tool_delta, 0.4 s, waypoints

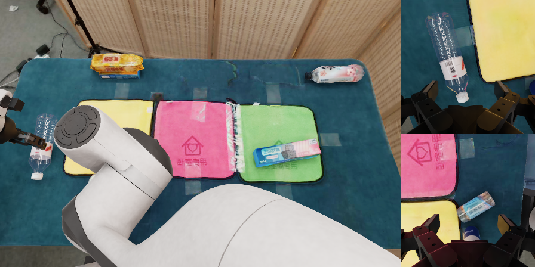R -170 653 143, 1 100 1, -6 1 -100, 85. L -502 702 246, 0 100 5, 98 1 -21, 85. Camera 849, 0 93 36, 100 0 0

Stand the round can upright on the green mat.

R436502522498500500500 L502469524499500480500
